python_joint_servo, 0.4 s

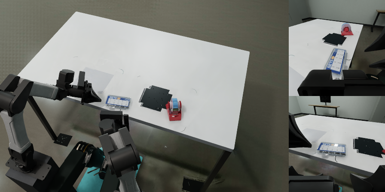R joints 43 97 24 52 26 7, 326 -42 30, 92 25 -32, 28 -96 4, 74. L joints -3 108 52 17 56 33, 404 99 40, 39 -85 -35, -91 -42 1, 1. Camera -210 -371 1049, 57 21 -80, 34 -94 0
right.servo_j([0.752, 1.694, 0.421, 0.910, 0.454, 0.116])
right.gripper.move(0.074)
left.servo_j([-0.055, 1.884, 0.903, 0.304, 0.976, 0.570])
left.gripper.move(0.001)

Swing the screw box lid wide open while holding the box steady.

right.servo_j([0.832, 1.835, 0.550, 0.997, 0.620, 0.152])
left.gripper.move(0.002)
